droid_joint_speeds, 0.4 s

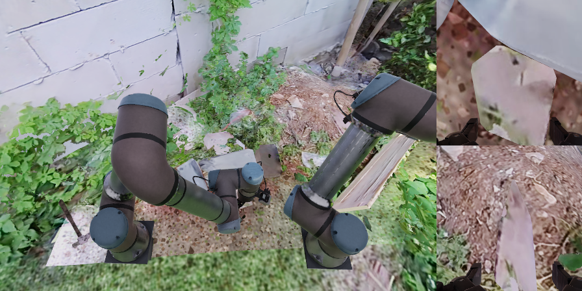R joints 51 -56 101 -146 -78 115, 631 -647 121, 27 6 -96, 46 -88 8, 87. L joints 7 -63 123 -148 -91 -304, 183 -76 55, -3 4 -100, 66 -75 -4, 88. Camera -194 9 1123, 54 3 -84, 3 -100 -2

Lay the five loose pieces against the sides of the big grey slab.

[0.00, 0.00, 0.00, 0.01, 0.00, 0.00, 0.00, -0.06, -0.22, -0.03, 0.26, 0.00, 0.05, 0.00]
